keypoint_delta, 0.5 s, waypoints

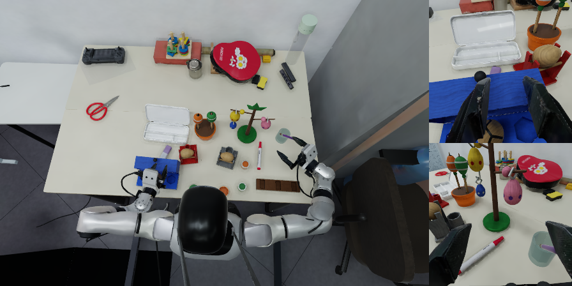R 279 853 313, -67 17 73, 74 1 67, 82. L -211 880 235, 22 33 92, 97 4 -25, 36. Camera 1004, 0 94 35, 100 0 0

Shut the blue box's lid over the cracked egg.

R500500500497500497504501503 L487505499471503510477506496
